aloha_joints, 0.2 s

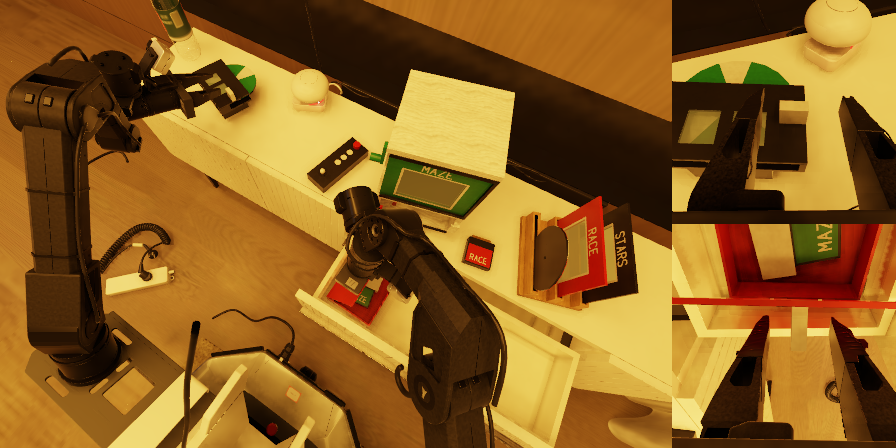R joints 49 140 -134 62 -18 136, 337 13 287, 0 5 -100, -100 2 0, 34. L joints 37 118 -57 -81 -55 -6, 491 494 399, 91 -33 -26, -35 -94 0, 44. Camera 183 -33 919, 32 21 -92, 54 -84 0
[0.642, 2.057, -0.993, -1.420, -0.965, -0.107, 0.44, 0.850, 2.439, -2.337, 1.082, -0.319, 2.379, 0.34]

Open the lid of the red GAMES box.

[0.642, 2.057, -0.993, -1.420, -0.965, -0.107, 0.43, 0.853, 2.425, -2.328, 1.080, -0.316, 2.378, 0.34]
